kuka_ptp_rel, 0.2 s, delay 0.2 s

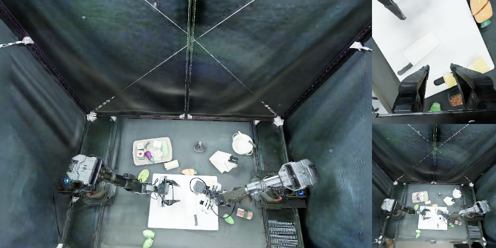R joints 14 -1 34 -20 36 57, -59 -95 82, 10 39 -92, 89 -44 -9, 41. L joints -7 9 53 -8 -40 5, -38 29 73, -5 -91 -41, 100 -4 -1, 64. Camera -191 22 1252, 42 -2 -91, 2 -100 3

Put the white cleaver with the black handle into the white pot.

R: PTP_REL {A1 1.05, A2 2.12, A3 -3.73, A4 2.30, A5 3.96, A6 6.56}
R: GRIP(39.6)
